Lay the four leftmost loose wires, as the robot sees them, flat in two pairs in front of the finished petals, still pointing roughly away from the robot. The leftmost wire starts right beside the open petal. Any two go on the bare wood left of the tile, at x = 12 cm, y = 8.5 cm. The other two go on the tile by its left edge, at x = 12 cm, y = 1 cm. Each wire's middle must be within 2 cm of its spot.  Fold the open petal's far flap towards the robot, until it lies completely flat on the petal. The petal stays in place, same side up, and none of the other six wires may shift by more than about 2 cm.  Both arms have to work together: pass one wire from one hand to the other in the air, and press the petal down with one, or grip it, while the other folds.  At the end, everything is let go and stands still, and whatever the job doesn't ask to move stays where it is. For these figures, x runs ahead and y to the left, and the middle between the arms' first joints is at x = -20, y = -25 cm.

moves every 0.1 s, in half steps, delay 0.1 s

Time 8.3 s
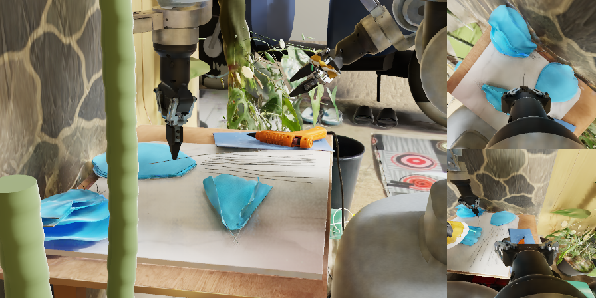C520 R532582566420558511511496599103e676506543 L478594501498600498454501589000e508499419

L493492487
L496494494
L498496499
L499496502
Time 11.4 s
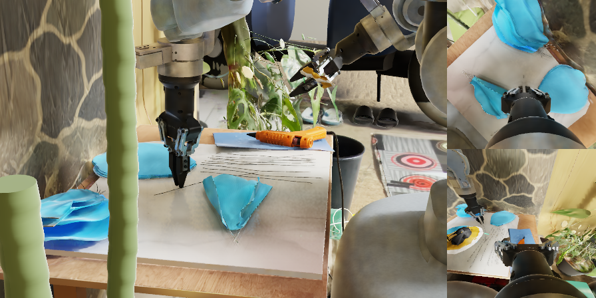C520 R532582566420558511511496599103e676506543 L480608503497600498440500580012e511505424

L503508499
L503508499500500500495
L501510498500500500495
L503508499500500500494
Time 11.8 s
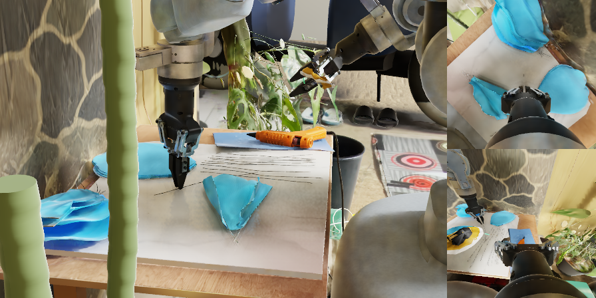C520 R532582566420558511511496599103e676506543 L480608503497600498440500580006e511506424

L504508497498500499495
L504496497
L503486499e504504496
L503464499e501496489
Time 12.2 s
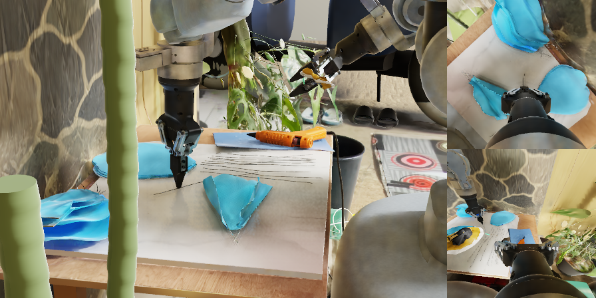C520 R532582566420558511511496599103e676506543 L480608503497600497440501580001e511505423

L502448501
L497438496
L495436493
L493458487
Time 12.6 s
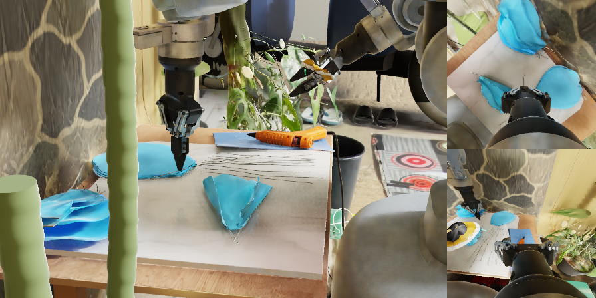C520 R532582566420558511511496599103e676506543 L480597502498600497440501580001e510503421

L492480485
L496494482
L497494483
L497494485
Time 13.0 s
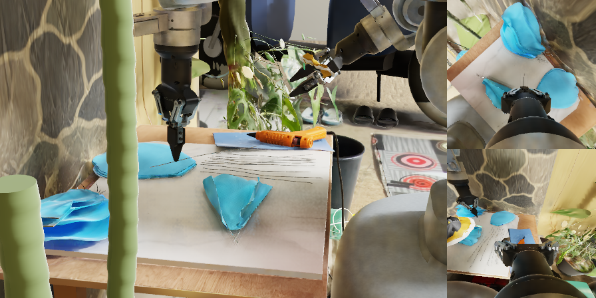C520 R532582566420558511511496599103e676506543 L479595499497600497439500580001e510501417

L497494485
L497494487e496486487
L499494493e495486493
L497496496
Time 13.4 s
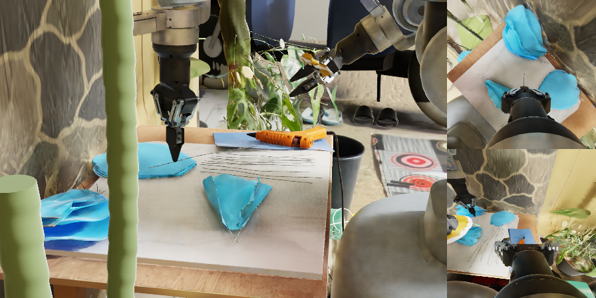C520 R532582566420558511511496599103e676506543 L479594497497600497440500580001e509500415

hold
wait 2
L500500473500510500500
L500502446500518500500
L500504428500520500500
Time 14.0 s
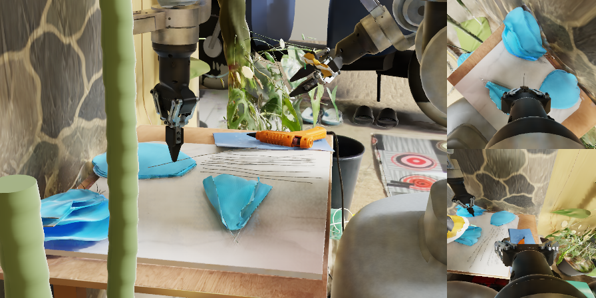C520 R532582566420558511511496599103e676506543 L478594491497600498445500583001e510498411

L504502435500522500500
L507502434500522500500
L506502436500522500500
L505506433498522499500
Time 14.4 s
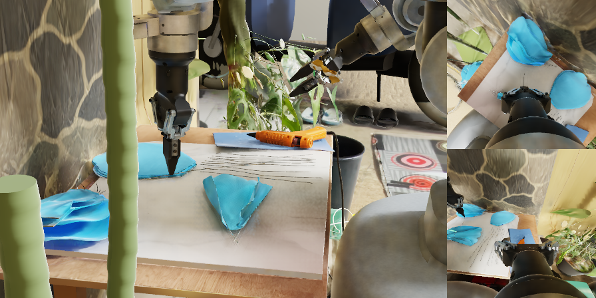C520 R532582566420558511511496599103e676506543 L478594478496600499458500591001e514493399

L506508436498522499500
L506514436500520500500
L507518434500520500500
L508522432498520499500
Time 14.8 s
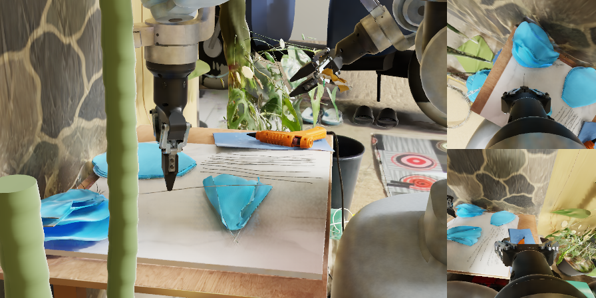C520 R532582566420558511511496599103e676506543 L479596465496600499473500596001e518489390

L506522436498520499500e531494462
L506524436498520499500e531496464
L507524438501520498500
L503522437501520498500
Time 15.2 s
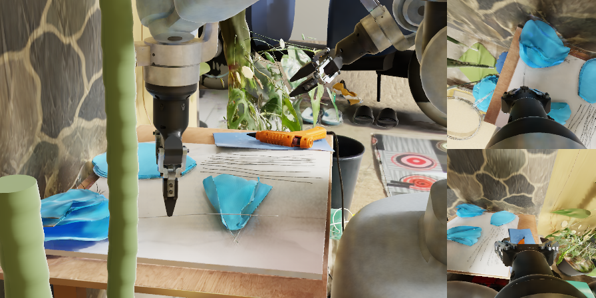C520 R532582566420558511511496599103e676506543 L479600454496600500488499599001e523487383

L504524430498518499500
L505524433498514499500
L506522440498510499500
L503516454498506499500
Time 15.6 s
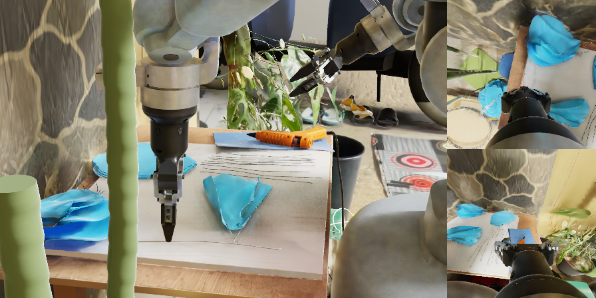C520 R532582566420558511511496599103e676506543 L479604441496600500499500600001e527484378

L505516464
L502516470
L504516471
L504512475
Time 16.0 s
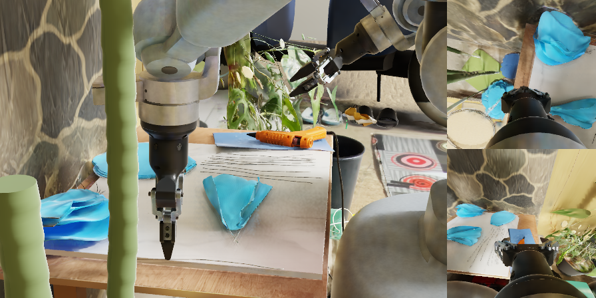C520 R532582566420558511511496599103e676506543 L480607436496600500500500600001e529483376

L504508484
L501510485e493490501
L502512487e490490502
L498512486
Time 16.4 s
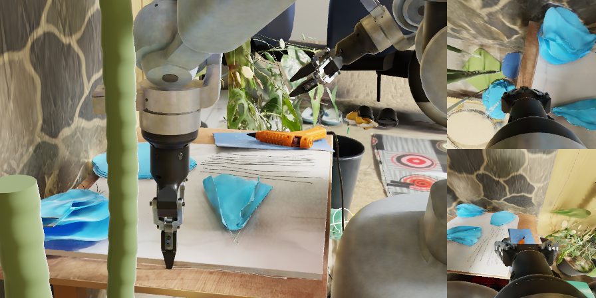C520 R532582566420558511511496599103e676506543 L480609434497600500500500600001e529482375

L496508489
L498508490
L501510494
L503510495
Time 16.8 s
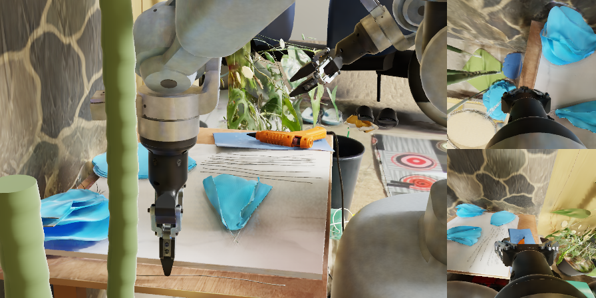C520 R532582566420558511511496599103e676506543 L480610432496600500500500600001e529481375

L502506496
hold
hold
L500500500500500500513
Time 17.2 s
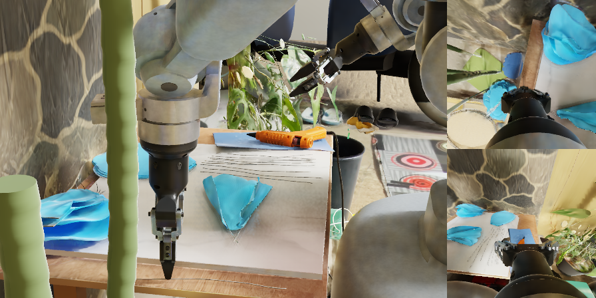C520 R532582566420558511511496599103e676506543 L480610432496600500500500600001e529481375

L500500500500500500513
L504490511500502500510
L506480519
L511472541500504500500
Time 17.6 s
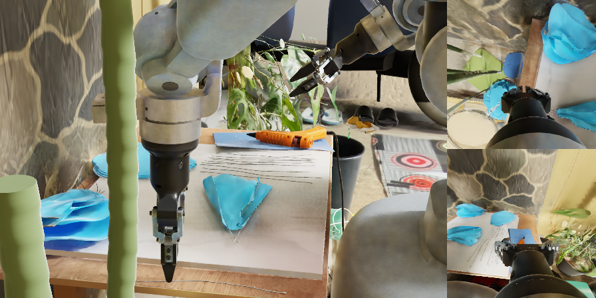C520 R532582566420558511511496599103e676506543 L481609433497600500501500600012e529481376

L511470553500506500500
L515472568502508501500
L515474568502506501500
L516474566502506501500
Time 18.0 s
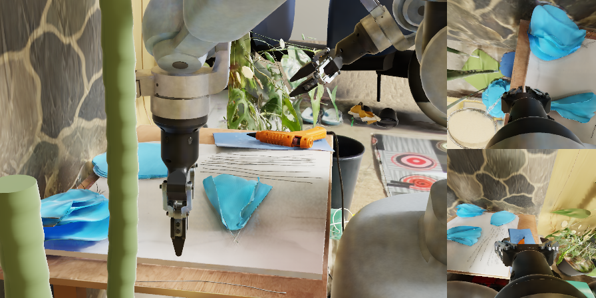C520 R532582566420558511511496599103e676506543 L484605444497600499504501600012e526482378

L516474566502508501500e476502521
L516474566502508501500
L517476564500508500500
L518478563500506500500
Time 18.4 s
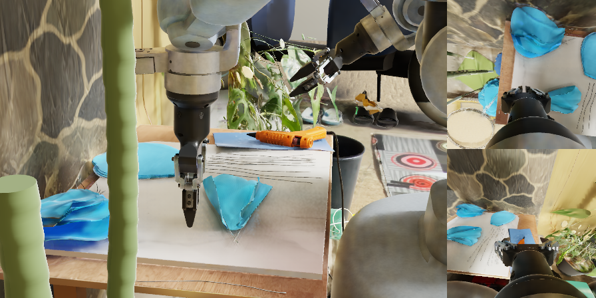C520 R532582566420558511511496599103e676506543 L488600456497600500509501600012e522484382

L518478565502506501500
L517476564502508501500
L517476564502508501500
L516478566502506501500
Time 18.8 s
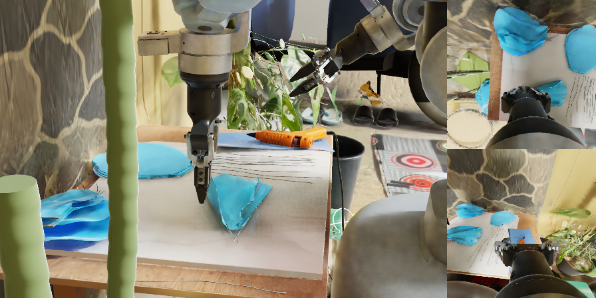C520 R532582566420558511511496599103e676506543 L491596468497600500514500599012e518486389

L518482565500506500500
L518488567500508500500
L518494567502508501500
L517496564500506500500
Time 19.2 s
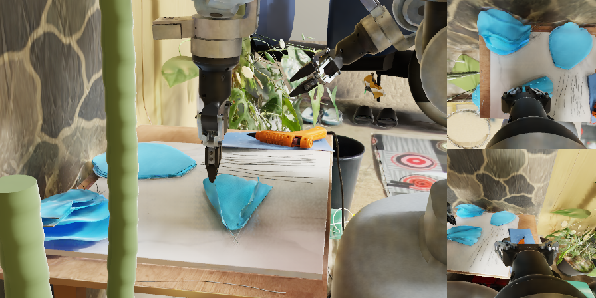C520 R532582566420558511511496599103e676506543 L495594482497600501518500598012e513490397

L517498560500506500500
L516500562500508500500
L515502559499506502500
L516506562499506502500
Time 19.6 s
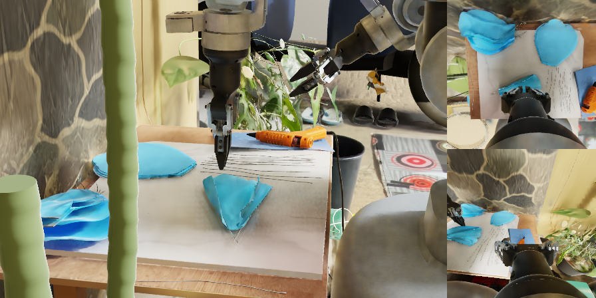C520 R532582566420558511511496599103e676506543 L499594494497600501523500597012e510494407

L517510560500506500500
L518518558498506499500e480506562
L516522553498506499500e480502562
L506512532
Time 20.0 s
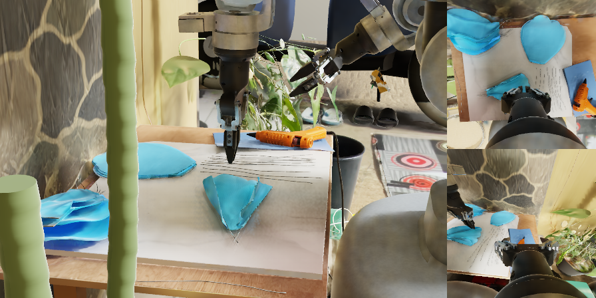C520 R532582566420558511511496599103e676506543 L503597507497600501527500596012e507497418

L503512524
L504512527499502502500
L510512530e489494535
L507512522500502500500e487488529
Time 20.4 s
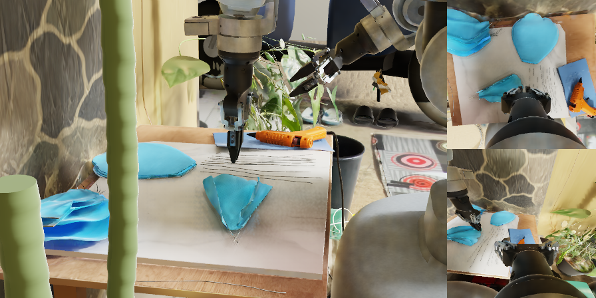C520 R532582566420558511511496599103e676506543 L505600512497600501529500596012e505497425

L498506513
L498504508
L502506510500502500500
L503506513
